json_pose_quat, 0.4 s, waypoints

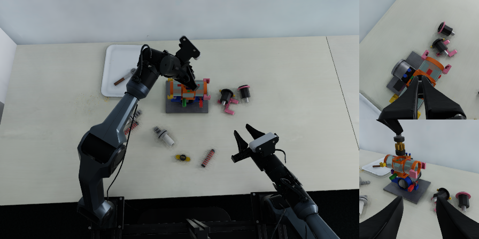R 232 -182 207, 87 42 -25, 43 -90 -1, 41. L 429 -14 257, 36 -49 -80, -81 -59 0, 8. Camera -5 42 993, 34 -2 -94, -3 -100 1
{"right": {"position": [0.232, -0.182, 0.207], "rotation": [0.137, -0.772, -0.171, -0.597], "gripper": 0.041}, "left": {"position": [0.429, -0.014, 0.257], "rotation": [0.144, 0.845, -0.429, 0.285], "gripper": 0.008}}

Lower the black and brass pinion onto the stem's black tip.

{"right": {"gripper": 0.042}, "left": {"position": [0.427, -0.016, 0.246], "rotation": [0.145, 0.843, -0.430, 0.289], "gripper": 0.000}}
